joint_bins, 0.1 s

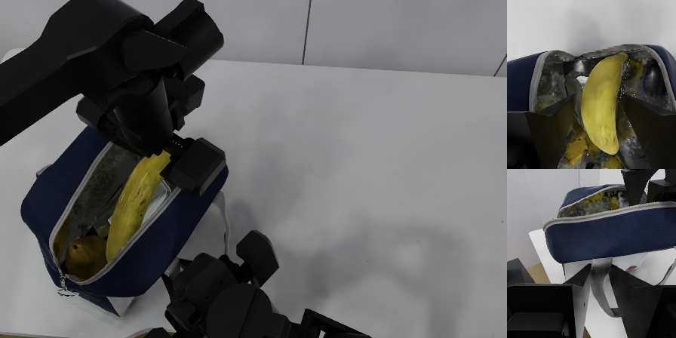R joints 73 81 33 26 22 7, 175 58 148, 60 72 -35, 77 -63 3, 17. L joints -37 110 111 -85 -9 -6, 318 98 179, 17 6 -98, -50 -85 -14, 55. Camera -32 -49 673, 57 3 -82, 6 -100 0

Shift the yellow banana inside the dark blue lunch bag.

128 128 128 128 128 128 0 127 122 129 128 129 128 166
